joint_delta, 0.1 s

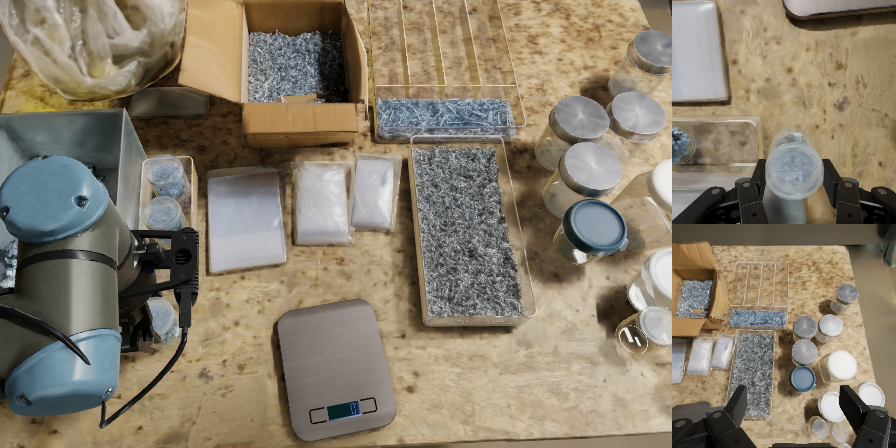R joints -72 -54 -110 -79 83 16, 375 -356 436, 49 1 -87, 0 -100 -1, 88. L joints -81 -75 -144 -50 91 95, 311 215 70, -1 0 -100, -100 -6 1, 56. Camera 82 4 747, 46 -5 -88, -6 -100 2

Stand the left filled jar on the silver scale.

L499532525445501499460
